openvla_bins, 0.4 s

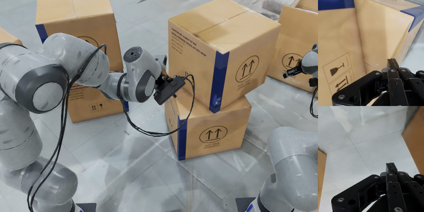R 619 -148 1418, -33 25 91, -89 25 -39, 0. L 62 -48 1224, 43 36 83, -75 65 11, 0. Camera 1253, -4 -70 -71

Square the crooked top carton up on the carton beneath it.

103 105 134 127 92 121 1 149 130 135 128 124 123 0
